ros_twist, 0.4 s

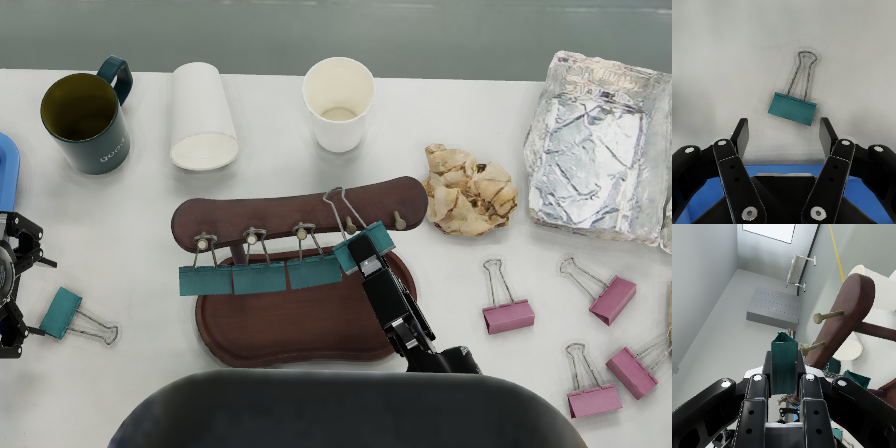R 365 -32 225, 88 47 -1, 11 -22 -97, 21. L 367 300 60, 14 -24 -96, -98 11 -17, 68. Camera 48 -13 1149, 35 1 -94, 2 -100 0

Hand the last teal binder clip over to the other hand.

right_twist: {linear: {x: 0.000, y: 0.000, z: 0.000}, angular: {x: 0.00, y: 0.00, z: 0.00}}
right_gripper: {position: 0.000}
left_twist: {linear: {x: -0.003, y: -0.007, z: -0.025}, angular: {x: 0.21, y: 0.05, z: -0.29}}
left_gripper: {position: 0.068}
